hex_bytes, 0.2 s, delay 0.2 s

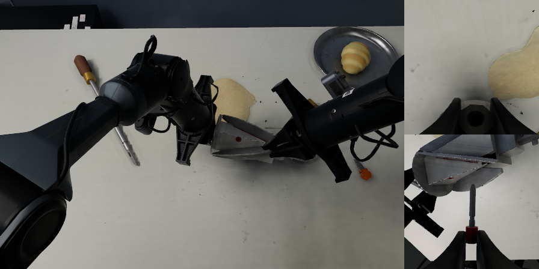R 113 474 247, -59 80 6, 59 48 -65, 9. L 9 576 329, 30 94 12, 26 -21 94, 26. Camera 640, 0 87 49, 100 0 0

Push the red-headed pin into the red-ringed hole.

80680A7FF7F0805814FFF808800805800800800FF9
